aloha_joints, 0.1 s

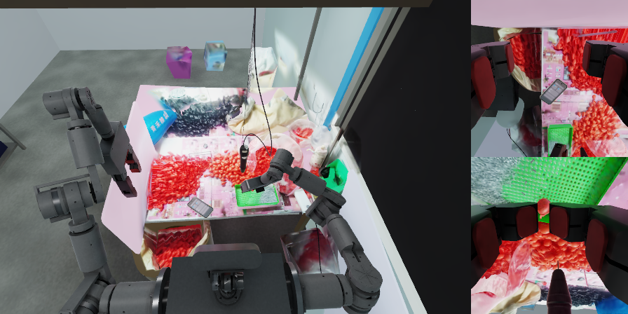R joints -24 88 -152 80 -139 93 -134, 578 -140 87, 40 13 -91, -28 96 1, 3. L joints -54 86 124 -15 -20 -130 103, 463 409 363, 0 3 -100, 100 2 0, 106. Camera -106 -6 1230, 62 -4 -78, -4 -100 1
[-0.946, 1.502, 2.171, -0.261, -0.354, -2.269, 1.806, 1.00, -0.411, 1.528, -2.653, 1.388, -2.419, 1.615, -2.344, 0.03]

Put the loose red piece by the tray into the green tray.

[-0.946, 1.502, 2.171, -0.261, -0.354, -2.269, 1.806, 1.00, -0.416, 1.482, -2.648, 1.436, -2.407, 1.629, -2.339, 0.00]
